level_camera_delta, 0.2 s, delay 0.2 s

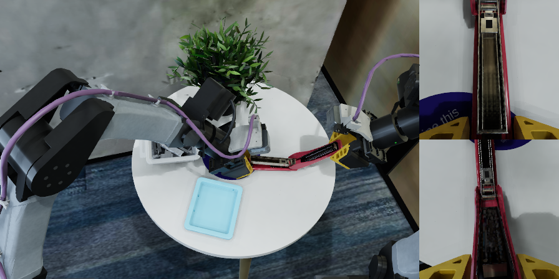R 263 644 387, -64 77 8, 9 -2 100, 26. L 92 705 392, 70 71 -3, -4 0 -100, 27. Camera 718, 1 84 54, 100 -1 0

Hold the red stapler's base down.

R510522493496496490498 L499500497498501501494
